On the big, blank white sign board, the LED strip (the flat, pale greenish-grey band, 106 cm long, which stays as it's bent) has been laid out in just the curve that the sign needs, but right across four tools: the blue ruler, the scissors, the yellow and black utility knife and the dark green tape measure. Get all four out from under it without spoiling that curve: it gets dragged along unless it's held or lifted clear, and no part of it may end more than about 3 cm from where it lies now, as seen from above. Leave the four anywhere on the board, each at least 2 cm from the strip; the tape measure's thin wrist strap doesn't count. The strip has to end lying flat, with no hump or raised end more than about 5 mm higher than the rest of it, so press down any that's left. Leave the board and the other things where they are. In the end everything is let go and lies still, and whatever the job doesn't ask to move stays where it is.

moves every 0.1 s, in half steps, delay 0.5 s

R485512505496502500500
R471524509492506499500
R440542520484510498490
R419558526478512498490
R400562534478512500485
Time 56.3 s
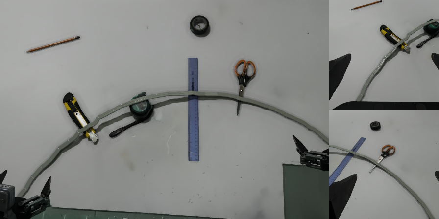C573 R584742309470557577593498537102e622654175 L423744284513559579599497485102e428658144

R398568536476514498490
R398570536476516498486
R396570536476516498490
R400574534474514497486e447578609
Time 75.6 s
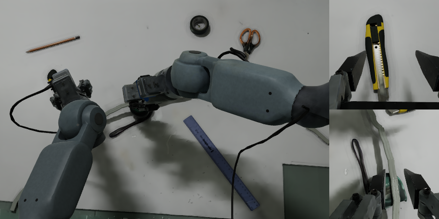C573 R478780337448585507479480596028e583670292 L435783347471578555589501546069e433698222

R546508519496506498500 L624506448502518498508
R518504506 L589512459500512500508e509502495
R508502505e503508492 L559512472500508500500e501500506
Re501508494 L525506490
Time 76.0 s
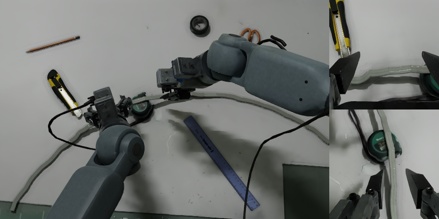C573 R498779342450587504488489599031e595666291 L461782336478577560594501533084e438700214

L504504496
hold
hold
hold
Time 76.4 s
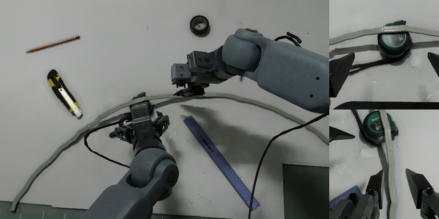C573 R506780345452587503491491599031e597665290 L482783327485576563597500523095e442701210

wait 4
R494514499 L497510510500502500500
R488528499498498500500 L492518519500504500500
R484546496 L485532529500504500500
R486558499496500500500 L484540535
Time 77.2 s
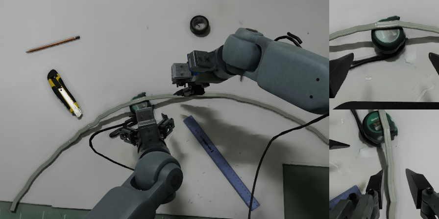C573 R506781345451587503491491599031e597666289 L484784326485576563598501522096e442701211

R492558497 L487540529e496496544
R496548502 L494532523e496496542
R500536504 L494524518
R500526502 L497520512
R504514502502500500469 L503512506500502500460
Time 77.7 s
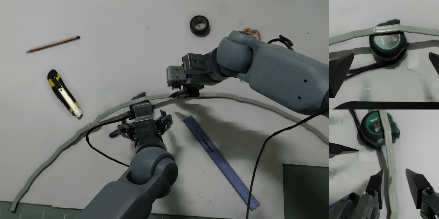C573 R502787345451587502490492599031e591669290 L483788331487576564598500519096e441701215

R504506500502500500469 L502504502500502500460
R502502500500500500480 L500500498500500500460
R502502500500500500494 L500500500500500500473e491496509
R502500500500500500494 L500500500500500500479e491496509
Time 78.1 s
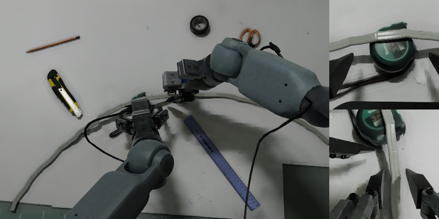C573 R500795344451587501490494599031e583673289 L481794336487576564598501519096e441700221

R502500500500500500494 L500500500500500500479
L500500500500500500479
hold
R502488500
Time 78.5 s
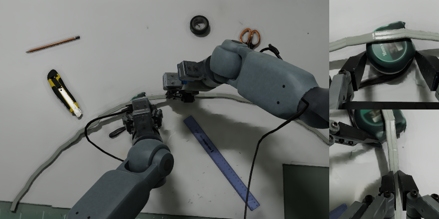C573 R500796344451587501490493599007e582674289 L481795336488576564598500519062e441700222

R502476500
R498474502 L503498488
R492476503 L504496478
R492484503 L510496457e482498480
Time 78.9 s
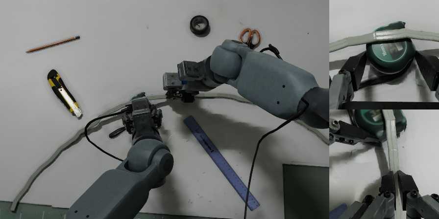C573 R500796344451587501490493599007e582673289 L481795337487576564598501519062e440700223

R494490503 L514496441e481498470
R496494504 L519500434
R496496504 L521500436
R498510504501500492494 L513498451
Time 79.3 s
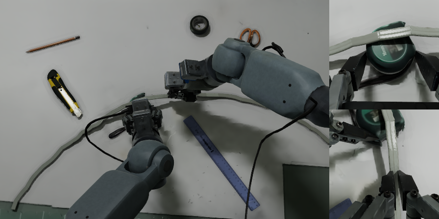C573 R502794344451587501490493599007e585672289 L481795335487576564598501519062e439700222

R498526504502502482494 L510498465
R496532502502500480494 L506498484
R498532500502500480494 L505498494
R502518504501500488520 L500496500500500500527
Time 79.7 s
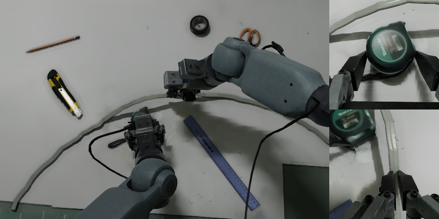C573 R501793344451587501490493599007e585672290 L483795324487576564598501519062e437700216

R500504504502500496520 L500496500500500500527
R506476505502504500518 L500486498500500500522e485496507
R504454500502506504507 L499474494500500500506e480494502
R517422492505516515512 L504446496502510500500
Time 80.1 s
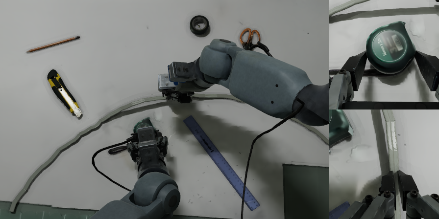C573 R501798344462592502490494599007e580673290 L485795318488576564598501518063e436699212

R531402475508526521510 L509430491502520498500
R564420442508532525518 L491430485502524498500
R573440417507534529513 L480434482502526498500
R588458406505534527518e636488365 L475454485502518498500
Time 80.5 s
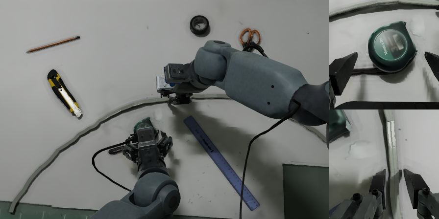C573 R502797344465594503492493599026e582672290 L484793317487576563598501519088e433699212

R589458411505532527513e616474367 L483472490502512498500
R591458415505534527518 L495490493
R597462417506534525512 L498498496e501500490
R595464415506532523517 L504500496e507504493
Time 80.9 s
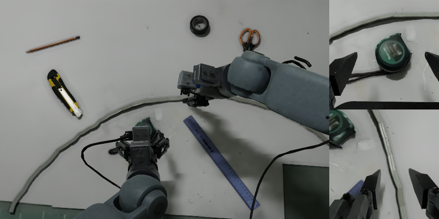C573 R514781340454587518515487598043e609668278 L483781315496575565600501505088e422694210

R599466416506532523512
R601466416506534523518
R603468416506534521513
R599472418504532521517
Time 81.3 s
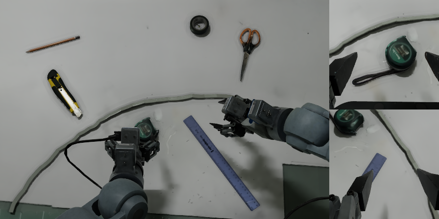C573 R535773324446576536543488590064e633660253 L479776314501575567600501498088e413689208

R597476419502530520511
R573484439503522514510
R551494457501514508506e506484477
R522496480500508504500e502494482
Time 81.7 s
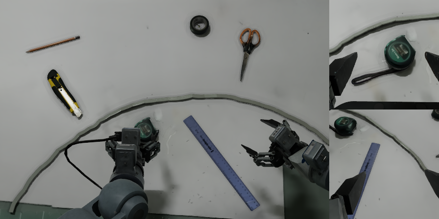C573 R556764309445563555566492575084e645645239 L479776314501575566600501497088e414690207

R511502493
hold
hold
hold
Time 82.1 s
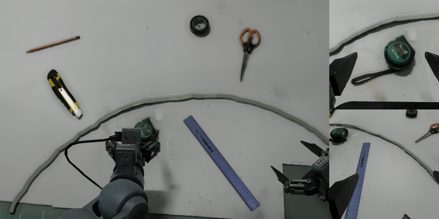C573 R573759296449554567579499561099e648636234 L479776314501575566600501497088e414690207

L499502508498510502494
L498506516496520504494
L490508535495538508482
L490516543491552509485
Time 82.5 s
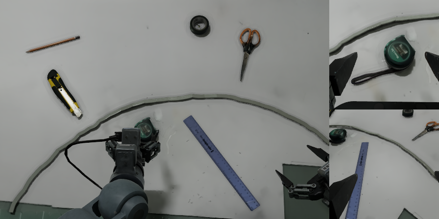C573 R575759295450554568581500559101e649635232 L479776314501575566600501497088e413689208

L477516552493558511474
L481514552493560511481
L477518550491560513473
L479516552491562513482
L472518555491560513473
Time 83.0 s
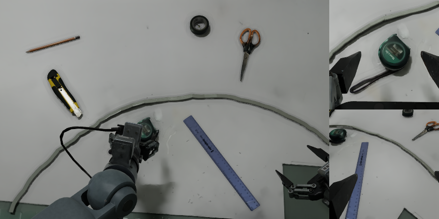C573 R575759295450554568581500559101e649635232 L481778316514578561597501475075e408686214

L472518561493560513481
L473520564493558511476
L471522565493554511484
L468518553495538512488
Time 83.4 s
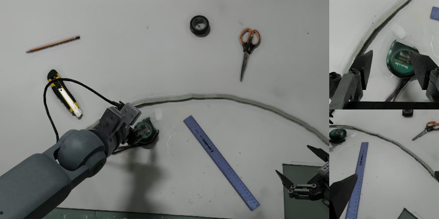C573 R575759295450554568581500559101e649635232 L481781325534583543575503434045e401676233

L470512539497524510500
L480508518497512506500
L489502511
L494502503
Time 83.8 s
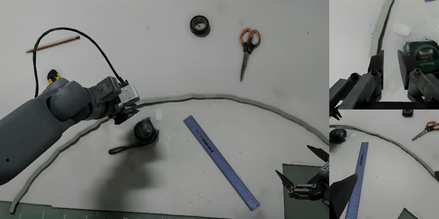C573 R575759295450554568581500559101e649635232 L480785334544588519538501407015e405669255

L496500504
L496500504
L498500504
hold
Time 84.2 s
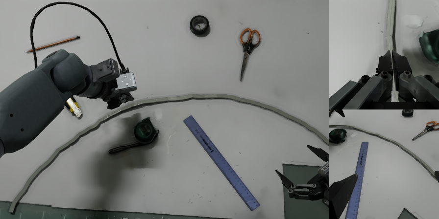C573 R575759295450554568581500559101e649635232 L477787340543590510523500403003e412666266

hold
hold
hold
hold
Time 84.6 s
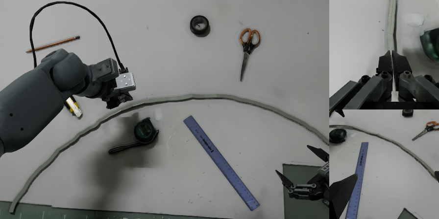C573 R575759295450554568581500559101e649635232 L476787340542590510523500403003e413666266

L516512502502498500500
L532526505502496500500
L534538497
L522540498498496500500
L504540500
L498538500
L494532499
L492526495
L494514495
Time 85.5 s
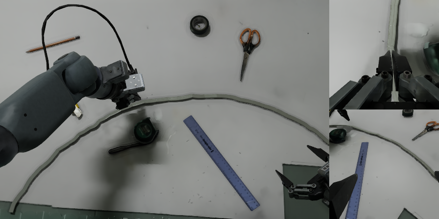C573 R575759295450554568581500559101e649635232 L482791341542590511524501403003e418669267

L496508496
L495486491500498498505
L495466491502496498505
L484432480507484493513
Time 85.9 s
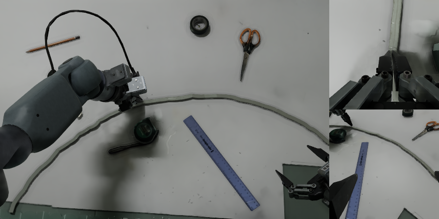C573 R575759295450554568581500559101e649635232 L483798342542590512525501403003e423672268

L485404470512476485513
L465418432514470481525e381488367
L461438406514466477518e395490343
L449456384512466479525
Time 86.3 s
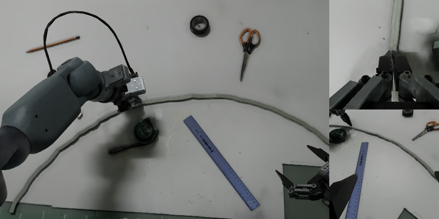C573 R575759295450554568581500559101e649635232 L481797341542590513526501403003e420672266

L447456390514468481516
L447458392512470481523
L441462389510470483516
L436462393512468483524
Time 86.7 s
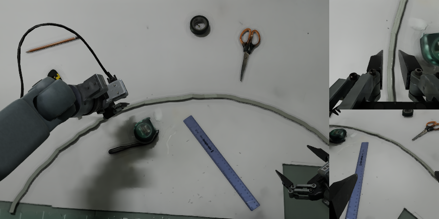C573 R575759295450554568581500559101e649635232 L471781334545584530546507411025e399667247

L439464391512468483516
L437466391510468483523e477432427
L435468391510468485516e484436440
L434470397510470485522
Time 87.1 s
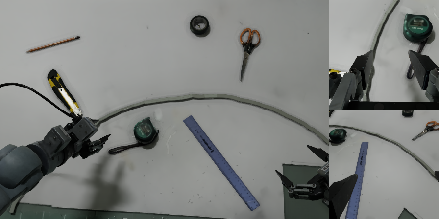C573 R575759295450554568581500559101e649635232 L457773314545574550567509426052e384658220

L438472399510472485515
L451482425505478490514
L468494442501486494507
L484496476502494498500
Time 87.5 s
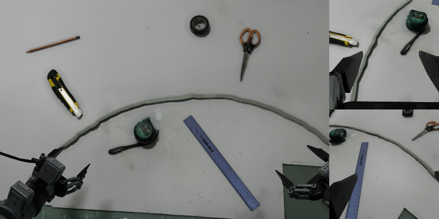C573 R575759295450554568581500559101e649635232 L443764294539562568584506446078e378644204

L493504487
hold
hold
hold
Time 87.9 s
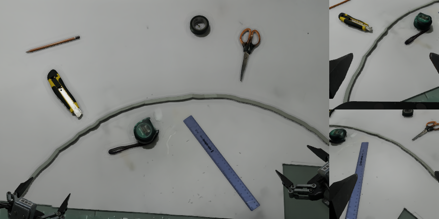C573 R575759295450554568581500559101e649635232 L432758278531554578592501462099e376636198

hold
hold
hold
hold
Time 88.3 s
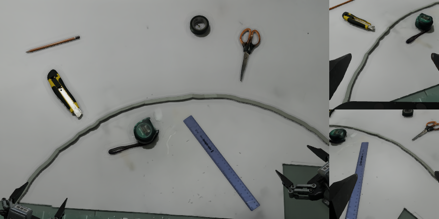C573 R575759295450554568581500559101e649635232 L430758276530553579593501463101e376635198

hold
hold
hold
hold
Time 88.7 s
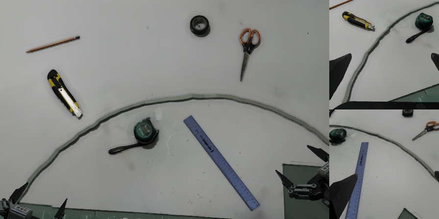C573 R575759295450554568581500559101e649635232 L430758275530553579593501463101e376635198

hold
hold
hold
hold
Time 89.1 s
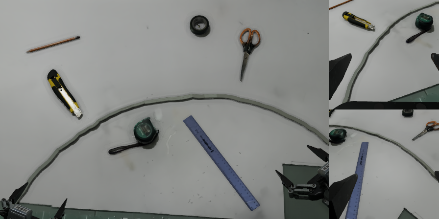C573 R575759295450554568581500559101e649635232 L430758276530553579593501463101e376635198

hold
hold
hold
hold
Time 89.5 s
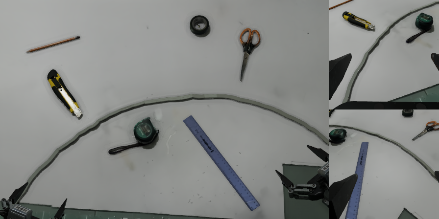C573 R575759295450554568581500559101e649635232 L430758276530553579593501463101e376635198

done
